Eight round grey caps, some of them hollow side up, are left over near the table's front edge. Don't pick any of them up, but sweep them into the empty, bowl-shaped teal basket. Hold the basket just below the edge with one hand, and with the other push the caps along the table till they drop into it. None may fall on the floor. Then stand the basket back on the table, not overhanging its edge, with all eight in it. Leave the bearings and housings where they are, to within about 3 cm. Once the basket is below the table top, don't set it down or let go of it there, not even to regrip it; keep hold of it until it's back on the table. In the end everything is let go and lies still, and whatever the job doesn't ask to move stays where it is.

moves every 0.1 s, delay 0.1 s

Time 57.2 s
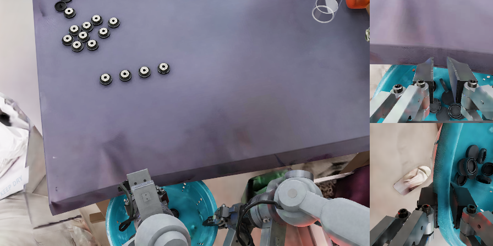C564 R518777314441581506421441515014e623675265 L480754332482576563595498530019e421693233

L479446485501511500500e463482477
L476442480501517499500e449468471
L469441475501518499500
L472439475502518499500
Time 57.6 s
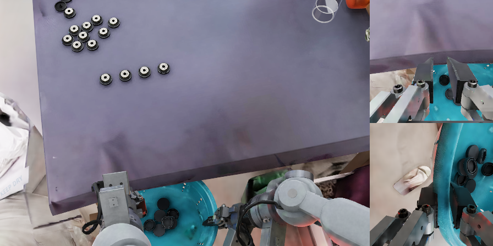C564 R518777314441581506421441515014e623675265 L470735324493576564599498513019e405683225

L479448480502515499500
L484460485501512500500e460442486
L493479492501506500500e477464496
L497491499
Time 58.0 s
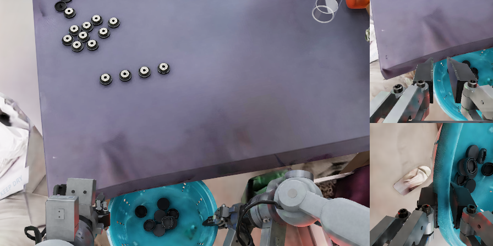C564 R518777314441581506421441515014e623675265 L461718316505576565600498495019e387662217

L503500498
hold
hold
R502500488 L501499501500500500516
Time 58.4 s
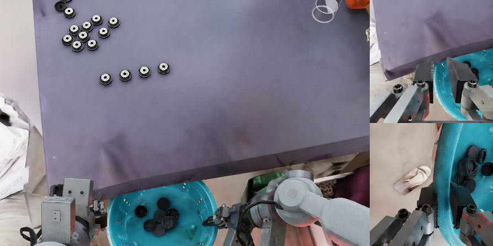C564 R518777314441581506421441515014e624675264 L461717316506575566600498494019e385660217

R505500475 L501499501500500500516
R507500460 L501500500500501500528e495491505
R507499452 L500500499500501500520e494489506
R505494456 L499500500500500500528
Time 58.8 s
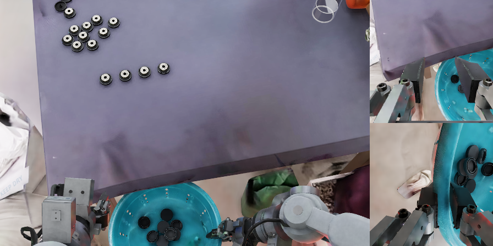C564 R521777304441581507421441516014e628673260 L461716316506575566600498493043e385659218

R504490464499499501490 L501500500500500500519
R501475481 L500500500500500500528
R500463491 L500500500500500500519e496492506
R498446501 L500500500500500500528e496490507
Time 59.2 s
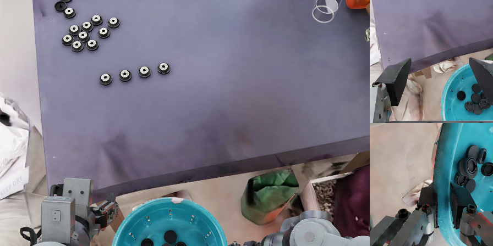C564 R523771292441581505421441516014e634666256 L461717316506575566600498493074e384657218

R499438504 L500500500500500500519
R503434511502501501490 L500500500500500500513
R506433518502502501490
R511443531502504501490
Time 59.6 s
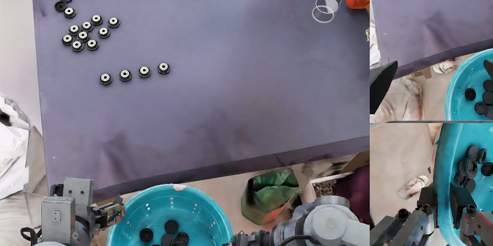C564 R525748294441581506421441518014e641655257 L461716316506575566600498493098e383655220

R514452541502505501490 Le497493505
R519469555501507500490 Le497492506
R520481563502509500490
R522494569502510499490e493512507
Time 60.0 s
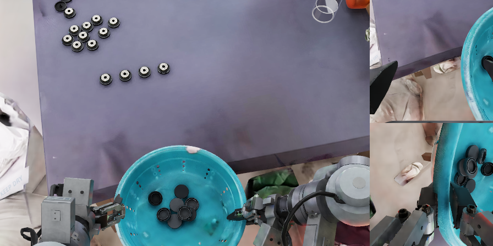C564 R530731310441580511424440524014e645646260 L461716316506575566600498493098e382653221

R521499569501510499490e489520509
R520500571500511500490
R522500571501511500490
R522501570501510500490 Le498494505
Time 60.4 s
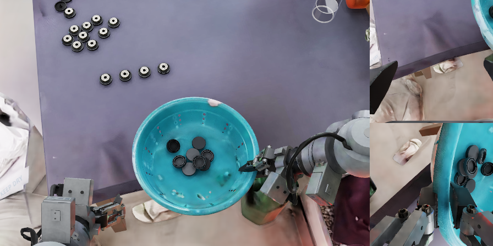C564 R537731336443580519427440533014e640652265 L461716316506575566600498493098e382653221

R522501569500510500490 Le497493505
R521500569500510500490
R521500567501510500490
R517507553501509500490
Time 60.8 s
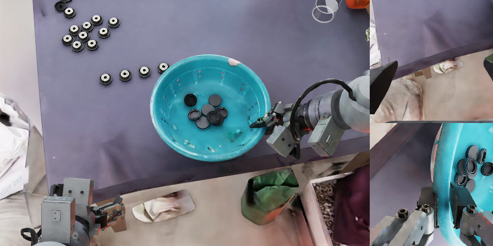C564 R544731362446580526432440542014e633659273 L461716316506575566600498493098e381651223

R514514540500507499490
R508520521499503500490
R504522510
R503520503
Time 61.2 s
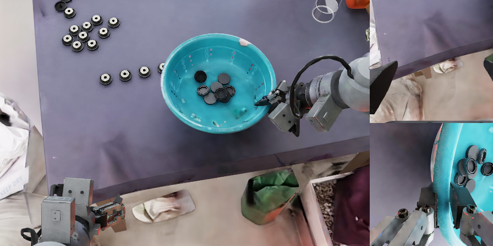C564 R547737375448580530435440546014e627663278 L461716316506575566600498493098e381651223

R501515501 Le498495504
R501507501500501500518 Le498495504
R500503500500501500518e502497502
R500501499500500499516e502496502
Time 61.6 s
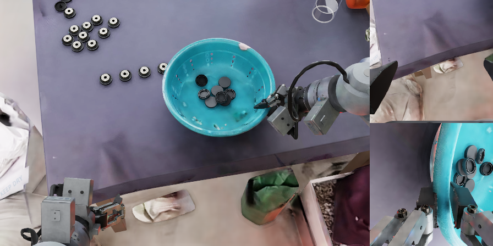C564 R548741376448580531436440547021e626665279 L461716316506575566600498493098e381650224

R502502499500499499505
R502501500
R503502500
R503502500
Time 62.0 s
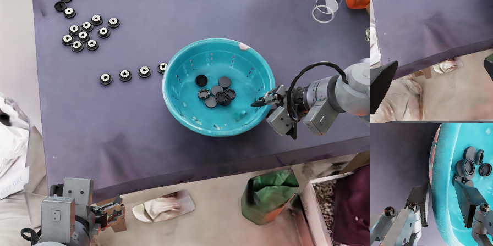C564 R547741376448580530435440546031e626664279 L461716316506575566600498493098e381650224

R503502500
R502501500
R502501500
R502501500
R502501500
R502501500
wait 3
R506492497500500500516
R511483494500500500515
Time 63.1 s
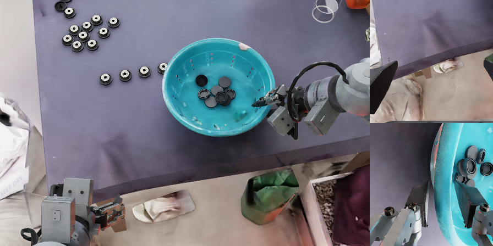C564 R548741375448580530435440547033e627663279 L461716316506575566600498493098e381650224

R516472491500500500535
R517466489500500500527
R519460489501500500536
R518458489501500500523
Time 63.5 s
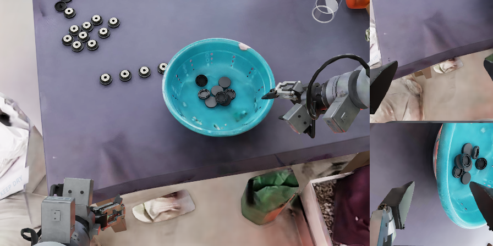C564 R555730372448580530435441547070e634656275 L461716316506575566600498493098e381650224

R515463490501500500524
R511469492501500500514
R505484495500500500508
R500494499
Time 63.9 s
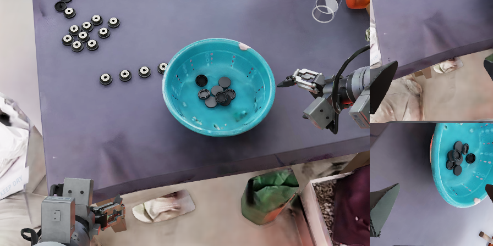C564 R562717368449580531435440547097e640647271 L461716316506575566600498493098e381650224

R498500499
R498499500
R498499500
R498500500
R498500500
R498500500
R498500500
R498500500
hold
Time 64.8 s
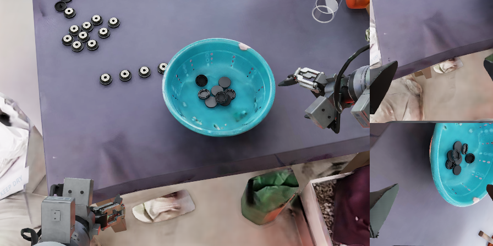C564 R562716368449580530435441547098e641647271 L461716316506575566600498493098e381650224

hold
hold
hold
hold
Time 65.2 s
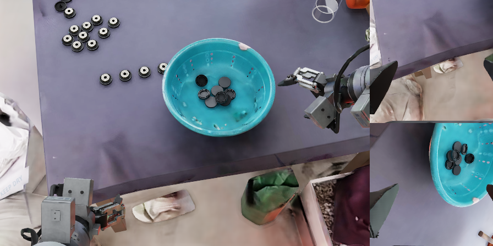C564 R561716368449580531435440547098e641647271 L461716316506575566600498493098e381650224

hold
hold
hold
hold
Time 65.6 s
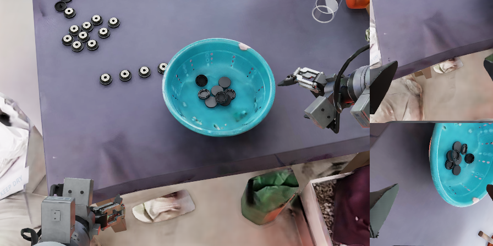C564 R561716368449580531435440547098e641647271 L461716316506575566600498493098e381650224

hold
hold
hold
hold
